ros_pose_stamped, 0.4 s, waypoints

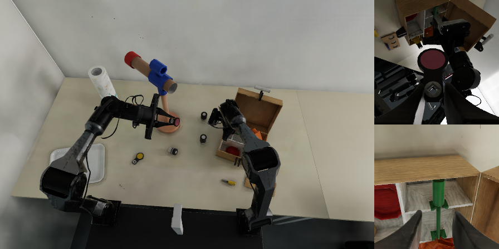R 393 -229 115, 12 -25 -96, 92 -34 20, 31. L 299 45 324, 12 -86 -50, 87 -15 47, 19. Camera -97 -41 1021, 48 2 -88, 6 -100 1
right_pose: {position: {x: 0.3925, y: -0.2295, z: 0.1148}, orientation: {x: 0.818, y: 0.558, z: -0.019, w: 0.138}}
right_gripper: {position: 0.0308}
left_pose: {position: {x: 0.2994, y: 0.0446, z: 0.3238}, orientation: {x: 0.730, y: 0.465, z: -0.207, w: 0.456}}
left_gripper: {position: 0.0194}

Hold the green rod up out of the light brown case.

right_pose: {position: {x: 0.3983, y: -0.2174, z: 0.1128}, orientation: {x: 0.807, y: 0.569, z: -0.023, w: 0.156}}
right_gripper: {position: 0.0295}
left_pose: {position: {x: 0.2992, y: 0.0445, z: 0.3236}, orientation: {x: 0.730, y: 0.465, z: -0.207, w: 0.456}}
left_gripper: {position: 0.0000}
